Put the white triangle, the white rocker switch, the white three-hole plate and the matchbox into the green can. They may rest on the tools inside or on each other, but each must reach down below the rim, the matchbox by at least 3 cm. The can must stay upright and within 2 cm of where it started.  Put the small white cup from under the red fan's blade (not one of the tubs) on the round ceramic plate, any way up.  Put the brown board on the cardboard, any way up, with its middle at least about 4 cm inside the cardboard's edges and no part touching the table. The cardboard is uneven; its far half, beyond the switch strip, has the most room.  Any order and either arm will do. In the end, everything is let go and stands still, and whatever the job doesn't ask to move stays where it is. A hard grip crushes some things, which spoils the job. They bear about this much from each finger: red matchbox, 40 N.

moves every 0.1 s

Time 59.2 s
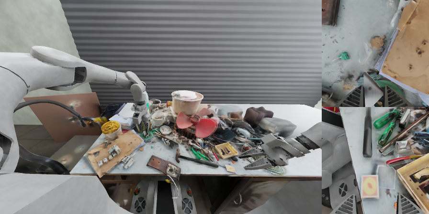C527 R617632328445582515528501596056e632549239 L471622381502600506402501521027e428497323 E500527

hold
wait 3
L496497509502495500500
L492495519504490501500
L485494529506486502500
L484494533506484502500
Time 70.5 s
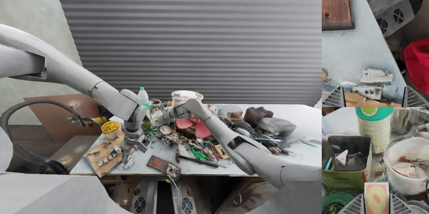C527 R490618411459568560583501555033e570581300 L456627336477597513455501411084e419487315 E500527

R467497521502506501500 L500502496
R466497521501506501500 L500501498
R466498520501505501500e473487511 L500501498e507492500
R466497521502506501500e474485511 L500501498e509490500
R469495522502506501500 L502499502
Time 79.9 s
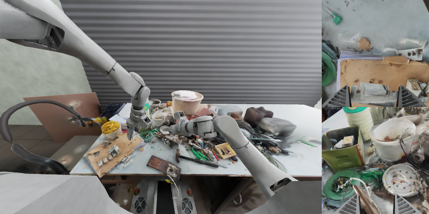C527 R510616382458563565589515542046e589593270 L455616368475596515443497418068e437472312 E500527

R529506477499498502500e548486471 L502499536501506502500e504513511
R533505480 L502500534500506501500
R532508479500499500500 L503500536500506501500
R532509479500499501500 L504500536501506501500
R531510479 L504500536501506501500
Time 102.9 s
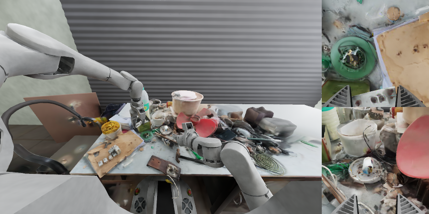C527 R529621375479556580597501524053e572601238 L457617397491598519416503446065e427489320 E500527

R521501470500494500500e552486468 L502500537505508504500
R524502471501494499500 L503500536505509504500
R525503472501494499500 L503500537505509503500
R524504471500494499500 L502500536504508503500
R526505474499493500500 L502503535504508503500
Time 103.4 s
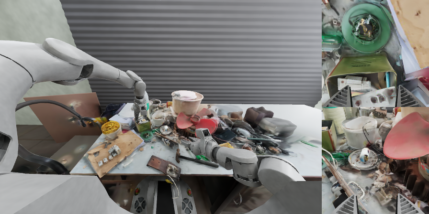C527 R542620362471555579594501534053e593591220 L459616416489595529409502459065e438495324 E500527

R528505476500493500500 L503507535505509503500
R528507476500494500500 L502508534504508503500
R529508478499494500500 L502514525503506503500
R532508481499494499500 L502521516502504502500
R532507485500494499500 L501521507
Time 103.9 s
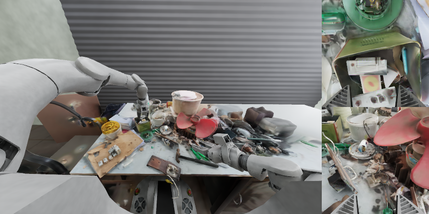C527 R557620352463554575590501544053e604576205 L460622429489593535405501468065e448505328 E500527

R531506488500494500500 L499518503
R529505492500495500500 L499510501500501501514
R527505494500496500500 L498503500500501501513
R524504497500496499500 L498500500500501500509
R522503499500497499500
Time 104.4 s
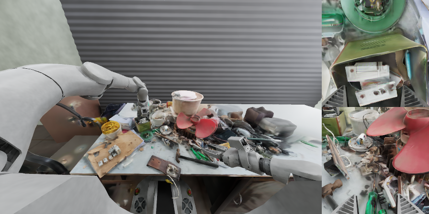C527 R570622348456554572586501551053e607569201 L461625429490593535405501469076e450507329 E500527

R520502500501497499500 L498485498
R520502500501497499500 L499470495
R516502501 L500469497
R511501501501498500500 L502469495501498500500
R509500501 L505467490501497500500
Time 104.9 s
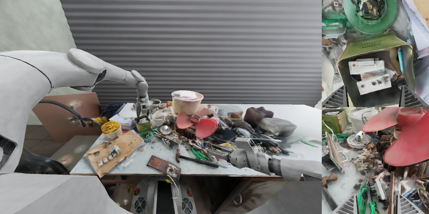C527 R577623347453553570584501555053e609568202 L461614425489593534405500469076e445498326 E500527

R510500503501498499500 L506465489e479476490
R509499503 L509479482500495498500e479482491
R509499503 L509495475498492497500
R508500502501499499500 L513503471498492497500
R509500503501498499500 L514505471498492498500
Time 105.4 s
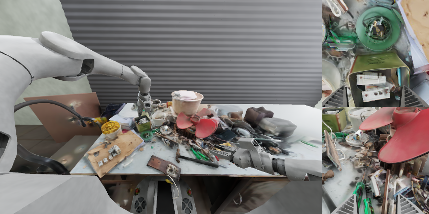C527 R581624347452553569583501556053e610568203 L468609413489595531408502460076e437490323 E500527

R506499503 L514506470498492498500
R503498502 L514506470498491497500
R501498501 L514506471498491497500
L514506471498492497505
L515507470498492498505e503491496
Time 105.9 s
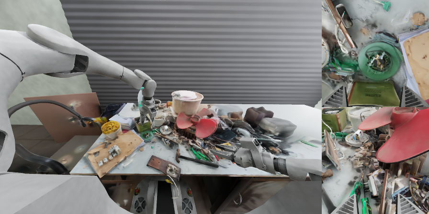C527 R582624348452553569582501557053e611568204 L475613396489596524415504447078e435487321 E500527

L515506471498492498500e506490497
L516505472498492498505
L516506471498492497505
L516507472498492497500
L515507471498492498505
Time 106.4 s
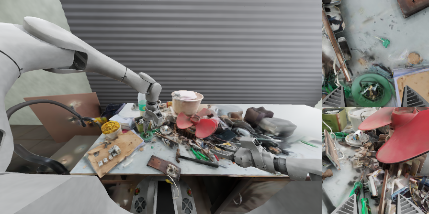C527 R582623348452553569582500557053e611568204 L483617381490598518424504436083e436484320 E500527

L516507470498492498505
L516508470498493498500
L516509470498492497506
L516509469497492497505
L515509470497492498500e505502502
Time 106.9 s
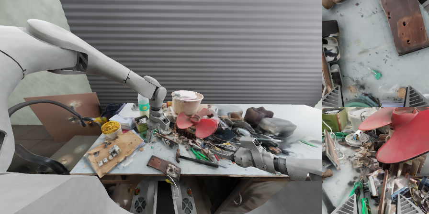C527 R582623348452553569582500557053e611568204 L491621365493599512434504425090e437485321 E500527

L515509470498492498507
L515509469498492498507
L514509469497492498500
L514510470497492498507
L514510470498493498507
